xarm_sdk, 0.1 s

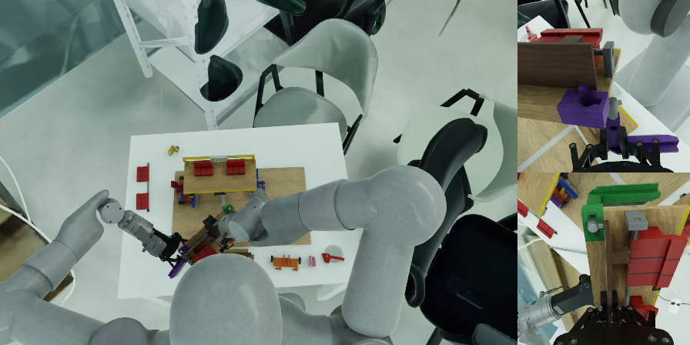R 299 83 240, 16 43 -89, -69 -59 -41, 4. L 263 175 128, -41 -68 -61, -78 61 -16, 15. Camera 18 -35 1278, 40 -2 -92, -7 -100 -1
right.set_servo_cartesian([298.5, 82.9, 239.8, -155.0, 12.0, -44.0])
right.set_gripper_position(48)
left.set_servo_cartesian([263.0, 174.9, 128.3, -165.5, -51.1, -139.5])
left.set_gripper_position(176)

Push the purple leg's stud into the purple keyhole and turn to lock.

right.set_servo_cartesian([293.0, 82.4, 235.2, -156.1, 8.9, -38.9])
right.set_gripper_position(0)
left.set_servo_cartesian([262.8, 174.3, 128.3, -165.5, -51.2, -139.5])
left.set_gripper_position(0)
